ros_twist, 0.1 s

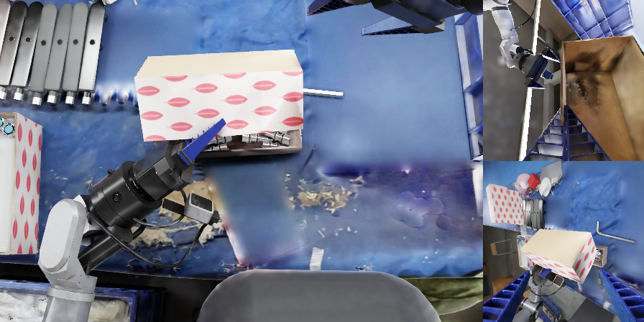R 445 -90 307, 16 64 -75, 5 -76 -64, 99. L 347 66 185, 48 -82 31, 60 5 -80, 3. Camera 161 8 865, 19 4 -98, 1 -100 -4

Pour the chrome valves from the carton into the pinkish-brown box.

right_twist: {linear: {x: 0.000, y: 0.000, z: 0.000}, angular: {x: 0.00, y: 0.00, z: 0.00}}
right_gripper: {position: 0.100}
left_twist: {linear: {x: 0.000, y: 0.000, z: 0.000}, angular: {x: 0.00, y: 0.00, z: 0.00}}
left_gripper: {position: 0.000}
